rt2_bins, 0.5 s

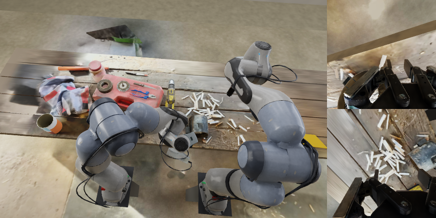R 501 -347 338, -1 1 -100, -83 56 1, 78. L 261 -97 54, 34 -12 -93, 33 94 0, 32. Camera -96 30 1200, 46 2 -89, 8 -100 2

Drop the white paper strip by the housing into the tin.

0 128 128 128 128 128 128 28 128 117 120 124 110 118 162
